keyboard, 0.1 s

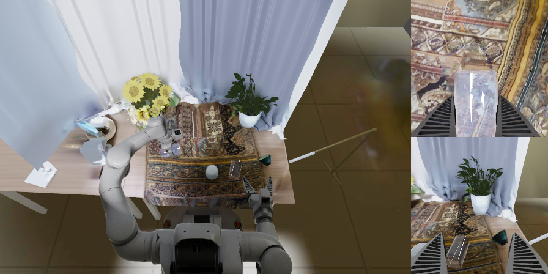R 247 1133 486, 4 36 93, 100 -1 -3, 119. L -212 1333 754, 8 99 10, 26 7 -96, 76. Camera 1365, 0 84 54, 100 0 0

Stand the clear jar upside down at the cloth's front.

L> d3 r8 i1 q1 l2 x40
